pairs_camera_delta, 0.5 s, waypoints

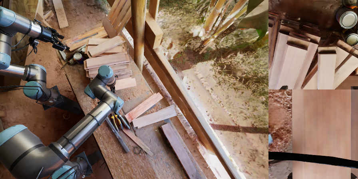R -161 -24 1015, -2 23 97, -22 -95 22, 72. L -422 -285 829, 40 5 91, -50 -82 27, 88. Camera 1100, 0 -31 -95

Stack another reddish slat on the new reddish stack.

R: position x=-14 y=-36 z=+14 rotation rx=+0.0 ry=+0.2 rz=+0.2 grip=-40 | L: position x=+0 y=+0 z=+0
